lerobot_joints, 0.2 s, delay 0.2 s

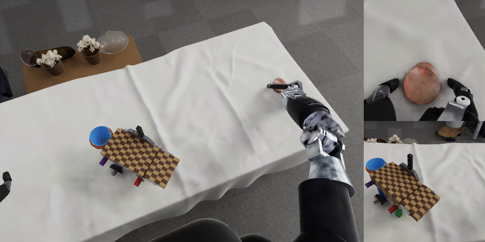R joints -63 -50 119 -23 -137 14 -28, 468 -586 8, 62 -19 -76, -30 -95 0, 77, tips 28 -10 146, 18 88 142, 2 26 75, -14 30 76, -32 34 79. L joints -73 82 -96 -81 18 18 38, 474 379 134, 79 -13 -60, 61 5 79, 36, tips -16 18 141, -5 78 137, 6 33 70, 22 35 69, 39 39 70. Camera 125 -7 764, 41 -18 -89, -39 -92 1
{"right_j1.pos": -62.7, "right_j2.pos": -49.7, "right_j3.pos": 119.4, "right_j4.pos": -23.4, "right_j5.pos": -137.3, "right_j6.pos": 13.5, "right_j7.pos": -28.1, "right_grip.pos": 78, "right_thumb_x.pos": 28.4, "right_thumb_y.pos": -9.9, "right_thumb_z.pos": 145.6, "right_index_x.pos": 18.1, "right_index_y.pos": 87.8, "right_index_z.pos": 141.7, "right_middle_x.pos": 1.8, "right_middle_y.pos": 26.4, "right_middle_z.pos": 74.6, "right_ring_x.pos": -14.4, "right_ring_y.pos": 29.7, "right_ring_z.pos": 76.1, "right_little_x.pos": -31.7, "right_little_y.pos": 33.5, "right_little_z.pos": 78.8, "left_j1.pos": -72.6, "left_j2.pos": 82.5, "left_j3.pos": -95.8, "left_j4.pos": -81.2, "left_j5.pos": 17.9, "left_j6.pos": 17.9, "left_j7.pos": 37.9, "left_grip.pos": 34, "left_thumb_x.pos": -15.6, "left_thumb_y.pos": 18.2, "left_thumb_z.pos": 141.4, "left_index_x.pos": -5.5, "left_index_y.pos": 77.5, "left_index_z.pos": 137.0, "left_middle_x.pos": 5.7, "left_middle_y.pos": 33.0, "left_middle_z.pos": 69.5, "left_ring_x.pos": 22.1, "left_ring_y.pos": 34.6, "left_ring_z.pos": 68.6, "left_little_x.pos": 38.7, "left_little_y.pos": 38.8, "left_little_z.pos": 69.5}

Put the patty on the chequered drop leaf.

{"right_j1.pos": -61.6, "right_j2.pos": -50.0, "right_j3.pos": 113.3, "right_j4.pos": -23.1, "right_j5.pos": -132.1, "right_j6.pos": 14.5, "right_j7.pos": -28.9, "right_grip.pos": 20, "right_thumb_x.pos": 28.0, "right_thumb_y.pos": 1.6, "right_thumb_z.pos": 145.9, "right_index_x.pos": 17.1, "right_index_y.pos": 77.1, "right_index_z.pos": 142.6, "right_middle_x.pos": 1.8, "right_middle_y.pos": 26.4, "right_middle_z.pos": 74.6, "right_ring_x.pos": -14.4, "right_ring_y.pos": 29.7, "right_ring_z.pos": 76.1, "right_little_x.pos": -31.7, "right_little_y.pos": 33.5, "right_little_z.pos": 78.7, "left_j1.pos": -72.6, "left_j2.pos": 82.5, "left_j3.pos": -95.8, "left_j4.pos": -81.2, "left_j5.pos": 17.9, "left_j6.pos": 17.9, "left_j7.pos": 37.9, "left_grip.pos": 38, "left_thumb_x.pos": -15.6, "left_thumb_y.pos": 18.7, "left_thumb_z.pos": 141.3, "left_index_x.pos": -5.4, "left_index_y.pos": 77.2, "left_index_z.pos": 137.0, "left_middle_x.pos": 5.7, "left_middle_y.pos": 33.0, "left_middle_z.pos": 69.5, "left_ring_x.pos": 22.1, "left_ring_y.pos": 34.6, "left_ring_z.pos": 68.6, "left_little_x.pos": 38.7, "left_little_y.pos": 38.8, "left_little_z.pos": 69.5}
